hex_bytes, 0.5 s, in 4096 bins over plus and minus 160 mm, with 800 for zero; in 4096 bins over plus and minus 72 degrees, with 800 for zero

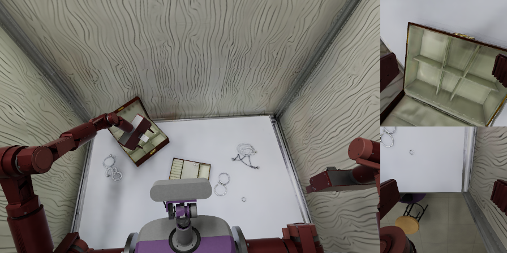R 454 731 158, -1 100 2, 100 1 5, 92. L -240 985 471, 24 96 15, -54 26 -80, 92. Camera 1142, -1 87 49, 100 1 0

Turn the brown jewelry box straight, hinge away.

8008008008008008000007058219EB6917818E2000
